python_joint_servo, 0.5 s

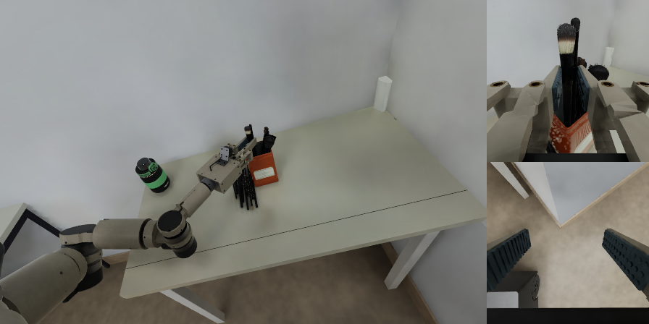R joints 117 -88 68 83 -11 -59 -154, 449 -434 -203, 41 -2 -91, -1 -100 2, 76. L joints 22 56 -15 -101 39 60 -92, 692 353 185, 99 -6 -13, -7 -100 -3, 17. Base. Head 32 50. Camera 297 22 624, 51 49 -70, 47 -84 -25
right.servo_j([2.048, -1.541, 1.185, 1.443, -0.187, -1.035, -2.684])
right.gripper.move(0.076)
left.servo_j([0.385, 0.979, -0.265, -1.769, 0.672, 1.053, -1.603])
left.gripper.move(0.017)
base.move(0.000, 0.000, 0.000)
head.move(0.559, 0.870)

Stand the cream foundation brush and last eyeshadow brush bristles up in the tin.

left.servo_j([0.373, 1.002, -0.243, -1.714, 0.629, 1.039, -1.592])
left.gripper.move(0.037)
head.move(0.557, 0.870)
